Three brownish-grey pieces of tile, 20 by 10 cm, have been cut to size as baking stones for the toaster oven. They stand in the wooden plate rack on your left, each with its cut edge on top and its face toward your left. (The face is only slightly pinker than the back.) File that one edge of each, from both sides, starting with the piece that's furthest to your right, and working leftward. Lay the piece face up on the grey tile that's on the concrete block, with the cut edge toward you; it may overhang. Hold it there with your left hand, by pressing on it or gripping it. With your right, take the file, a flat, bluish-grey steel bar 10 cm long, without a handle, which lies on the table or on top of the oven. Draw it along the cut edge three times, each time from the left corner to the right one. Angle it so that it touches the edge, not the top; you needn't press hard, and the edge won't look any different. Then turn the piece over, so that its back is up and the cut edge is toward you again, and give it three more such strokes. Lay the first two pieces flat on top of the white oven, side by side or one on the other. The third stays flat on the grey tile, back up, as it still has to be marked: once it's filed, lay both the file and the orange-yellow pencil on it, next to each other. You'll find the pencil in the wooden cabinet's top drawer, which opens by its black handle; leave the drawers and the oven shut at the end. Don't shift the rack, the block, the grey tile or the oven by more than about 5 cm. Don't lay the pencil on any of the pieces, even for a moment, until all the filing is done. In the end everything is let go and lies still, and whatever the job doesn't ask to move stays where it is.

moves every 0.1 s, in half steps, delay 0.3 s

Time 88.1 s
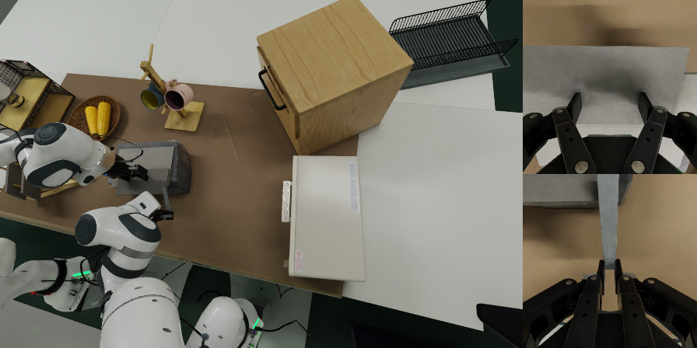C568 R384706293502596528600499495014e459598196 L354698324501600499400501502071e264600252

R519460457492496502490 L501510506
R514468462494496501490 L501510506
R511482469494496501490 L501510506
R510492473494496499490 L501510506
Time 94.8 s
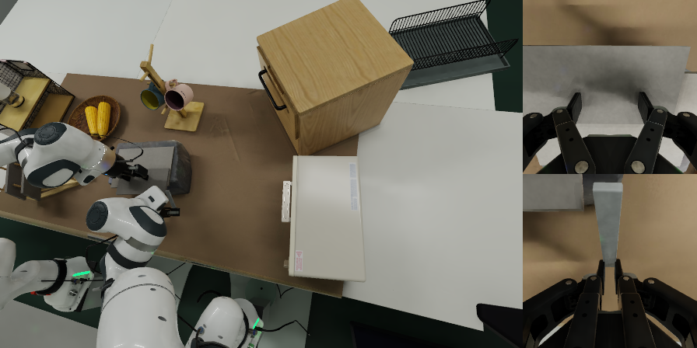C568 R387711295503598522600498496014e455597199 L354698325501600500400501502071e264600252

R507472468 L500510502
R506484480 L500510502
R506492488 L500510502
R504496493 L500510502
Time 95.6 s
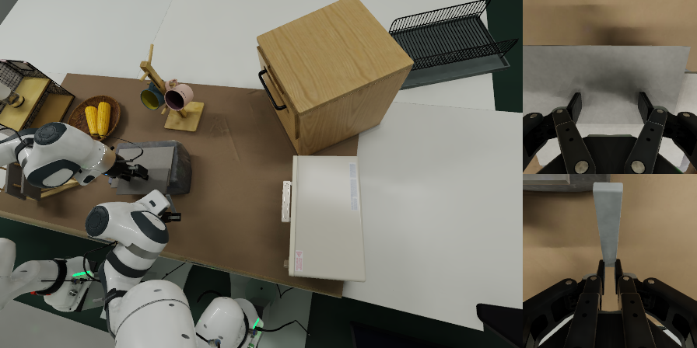C568 R389707289501598520600500496014e463599194 L354698325501600500400501502071e264600252

L500510502
L500510502
L500510502
L500510502
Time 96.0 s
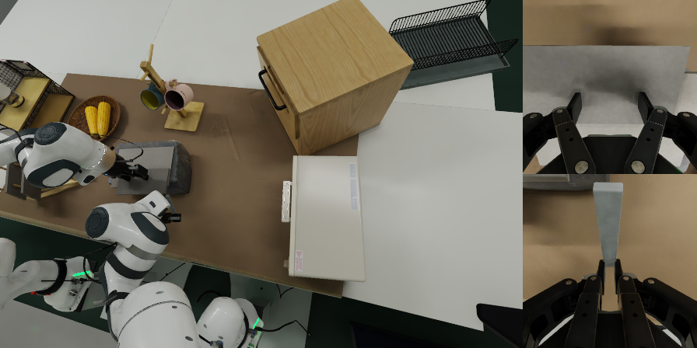C568 R390707289501598520600500497014e464599193 L354698325501600500400501502071e264600252

L500510502
R470504503 L500510502
R440506506 L500510502
R412508508 L500510502
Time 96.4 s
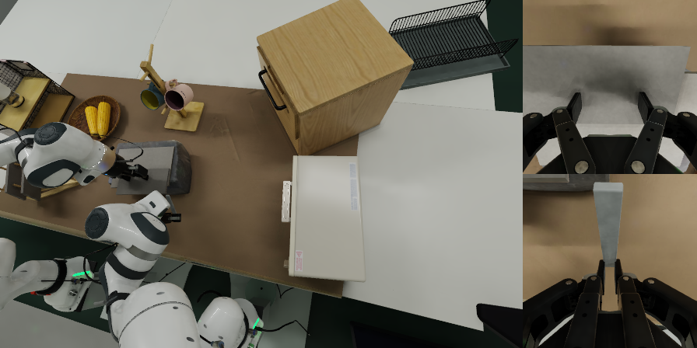C568 R390706289501598521600500497014e464599193 L354698325501600500400501502071e264600252

R417508513498500500490 L500510502
R404510520 L500510502
R397510524 L500510502
R387508524502500501490 L500510502
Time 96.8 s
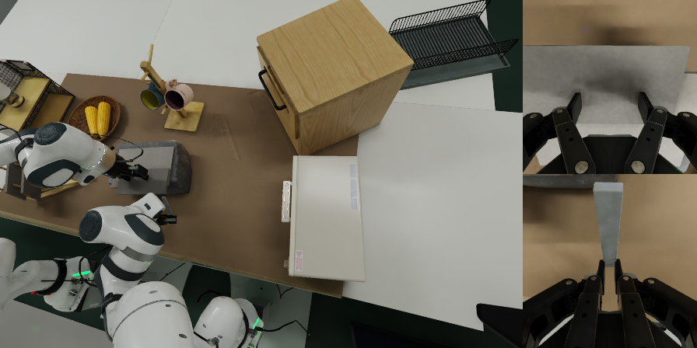C568 R385707288501598521600500497014e462599195 L354698325501600500400501502071e264600252

R405506522 L500510502
R401510523506500501490 L500510502
R397512524508502500490 L500510502
R387514524513502501490 L500510502
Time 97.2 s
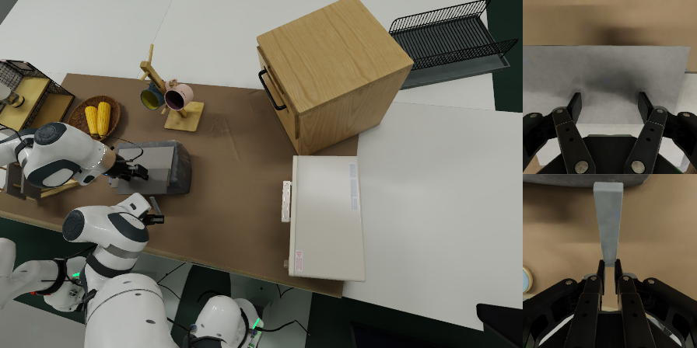C568 R373707288501598521600500497014e454597200 L354698325501600500400501502071e264600252

R403514523511502502490 L500510502
R402520527515500501490 L500510502
R399522536521500501490 L500510502
R392524539525500500490 L500510502
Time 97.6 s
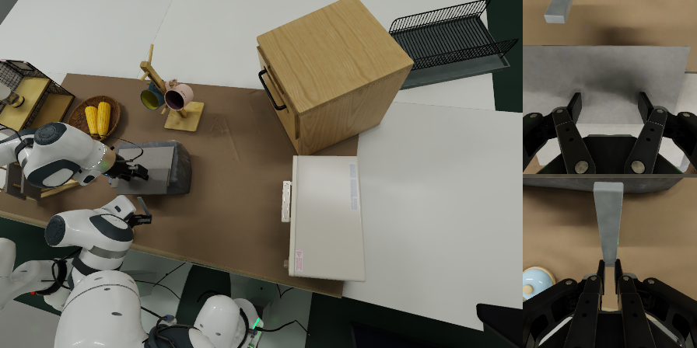C568 R362708289502597525600499497014e444595203 L354698325501600500400501502071e264600252

R405522534520500499490 L500510502
R402524539522498499490 L500510502
R400526548525498500490 L500510502
R402524547525498500490 L500510502
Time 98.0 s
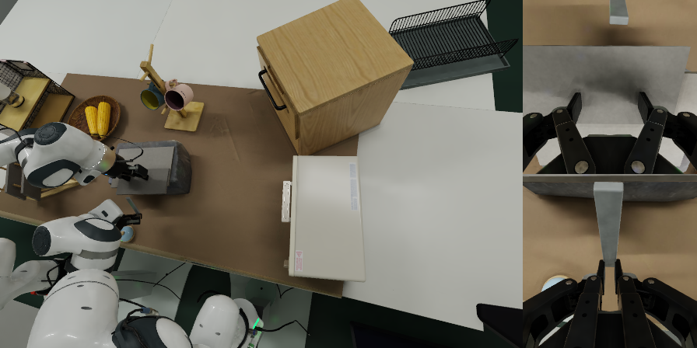C568 R350710292502594534600499496014e434595206 L354698325501600500400501502071e264600252

R417524542516498500490 L500510502
R432522536509498502490 L500510502
R450516534 L500510502
R466512530 L500510502
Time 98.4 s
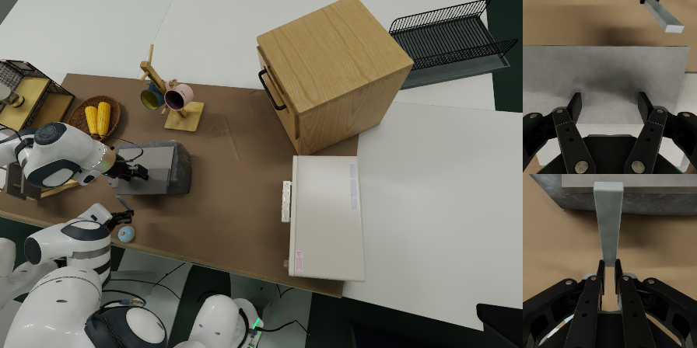C568 R340712296503590544600499496014e424597209 L354698325501600500400501502071e264600252

R491510525499498502490 L500510502
R513508522497498503490 L500510502
R535506517493498504490 L500510502
R551506509489496505490 L500510502
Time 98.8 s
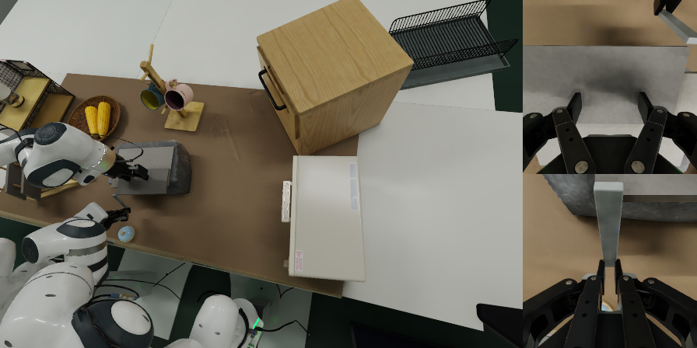C568 R336714299504588547600498496014e418598211 L354698325501600500400501502071e264600252

R563504498485494506490 L500510502
R572502493483494506490 L500510502
R576498491483494506490 L500510502
R575498487483494506490 L500510502
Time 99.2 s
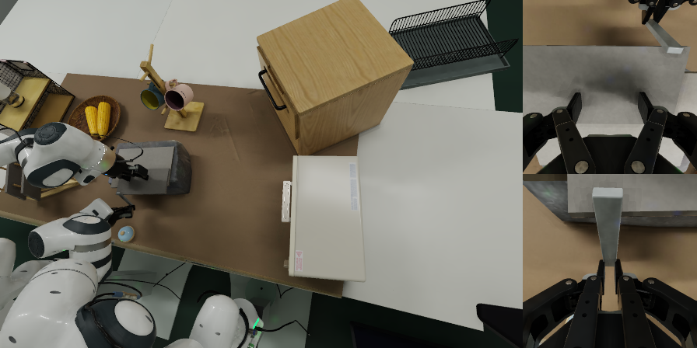C568 R341714301505589545600498494014e420598211 L354698325501600500400501502071e264600252

R574498485483494508490 L500510502
R574498485483494508490 L500510502
R573496485483494506490 L500510502
R573496485483494506490 L500510502
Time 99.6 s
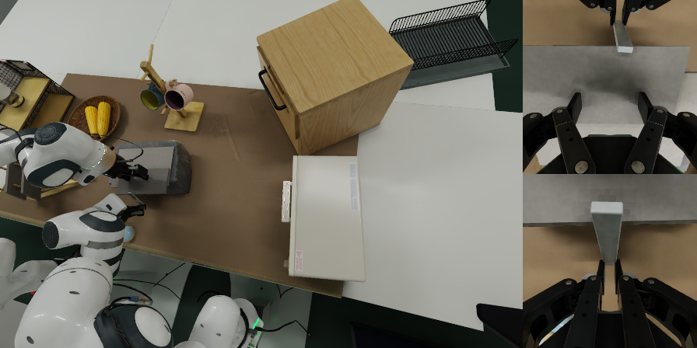C568 R352714301505592539600497494014e427596210 L354698325501600500400501502071e264600252

R573496485485496506490 L499510502
R574496483484496504490 L500510502
R576496482482496504490 L499510502
R576496482482496504490 L499510502
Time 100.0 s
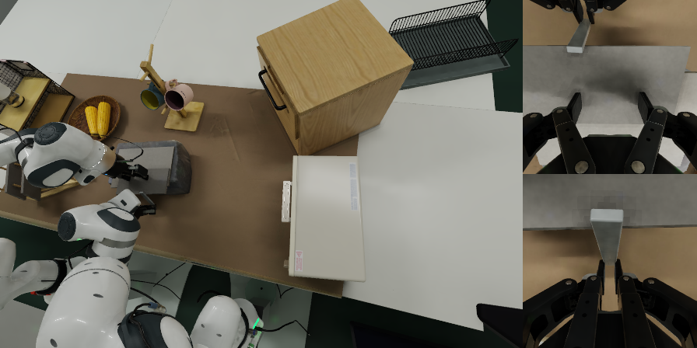C568 R364714300504594533600498495014e435596208 L354698325501600500400501502071e264600252

R574494483483494506490 L499510502
R574494485483494506490 L499510502
R570496484485496506490 L499510502
R560496486487496505490 L499510502
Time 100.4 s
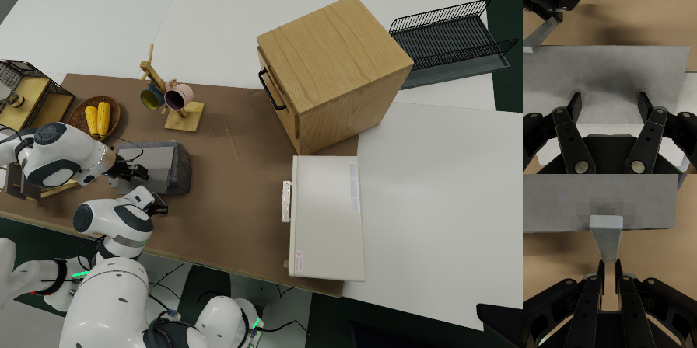C568 R375714299504596526600498494014e443595205 L354698325501600500400501502071e264600252

R548496487489496505490 L499510502
R528498487491494506490 L499510502
R514494482493494506490 L499510502
R507492478495496505490 L499510502
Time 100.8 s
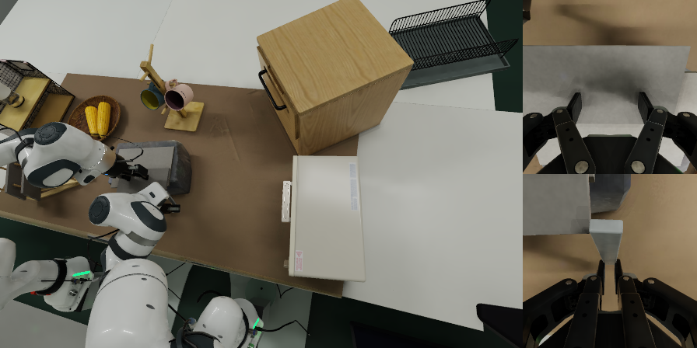C568 R386714299503598521600498494014e450596203 L354698325501600500400501502071e264600252

R502490475495496503490 L499510502
R502488475497496503490 L499510502
R503488477 L499510502
R503488477 L499510502
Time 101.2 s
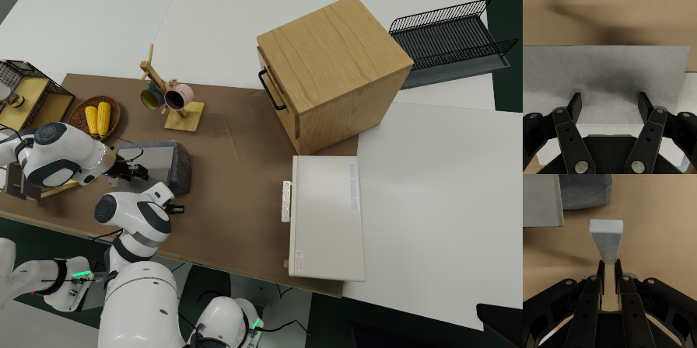C568 R389713297503598519600498495014e454597201 L354698325501600500400501502071e264600252

R503488479 L499510502
R503490485 L499510502
R502494489 L499510502
R503496495 L499510502
